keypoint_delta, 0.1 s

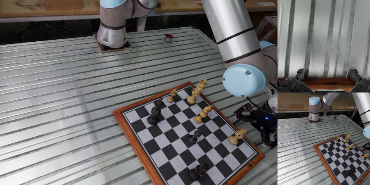R 469 493 287, 5 100 3, 52 0 -85, 90. Camera 500, 12 74 66, 99 -16 0

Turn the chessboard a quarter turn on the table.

R486503484507500502495500496
